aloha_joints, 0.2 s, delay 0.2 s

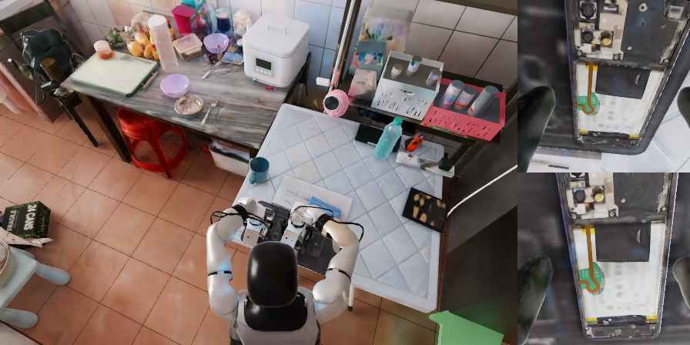R joints -84 -40 80 26 -1 -25 74, 281 -90 48, -14 7 -99, 47 88 -1, 82. L joints -107 29 -114 40 25 -57 -35, 317 47 56, 10 -1 -99, 30 95 2, 82. Camera -160 27 1158, 55 1 -83, -1 -100 -2
[-1.871, 0.498, -1.993, 0.696, 0.445, -0.996, -0.603, 0.99, -1.460, -0.692, 1.399, 0.462, -0.016, -0.437, 1.287, 0.99]

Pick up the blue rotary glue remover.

[-1.875, 0.534, -1.988, 0.719, 0.024, -0.832, -0.926, 1.00, -1.449, -0.776, 1.326, 0.492, 0.086, -0.388, 1.266, 1.00]
